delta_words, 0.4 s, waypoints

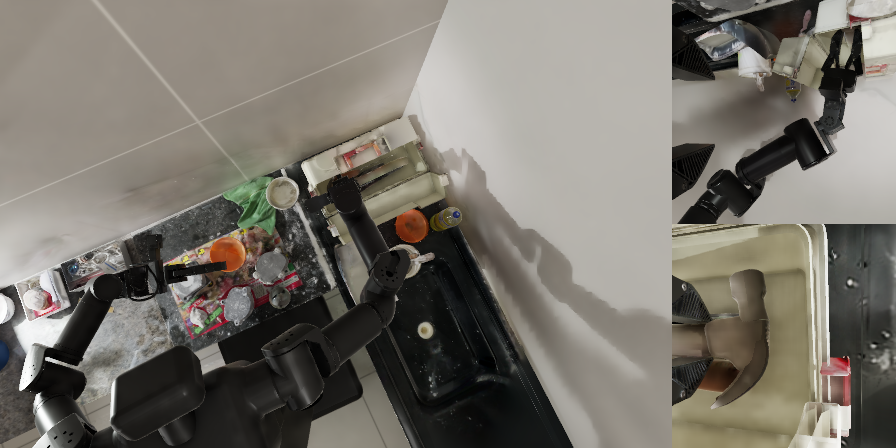R 35 1461 339, 6 96 28, -41 -24 88, 29. L -342 1255 51, 99 3 17, 4 -100 -8, 54. Camera 1490, 0 99 14, 100 0 0

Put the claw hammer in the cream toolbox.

R right 2 near 1 tipaway 1 open 11 L right 0 tipaway 0 open 1
